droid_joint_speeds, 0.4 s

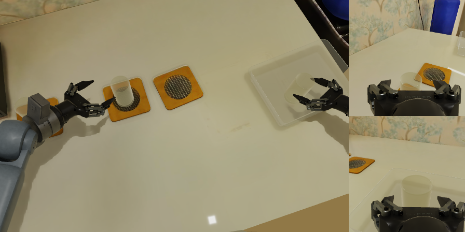R joints -10 9 -66 80 77 22 -22, 509 -434 88, 76 44 -47, 50 -87 0, 90. L joints 36 -30 4 -90 -47 17 35, 580 208 175, 57 -68 -47, -76 -64 0, 89. Camera 128 82 976, 38 -8 -92, -20 -98 0

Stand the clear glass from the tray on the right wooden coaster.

[0.00, 0.12, 0.00, -0.09, 0.01, 0.00, 0.01, 0.52, 0.00, 0.00, 0.00, 0.00, 0.00, 0.00, 0.00, 0.13]
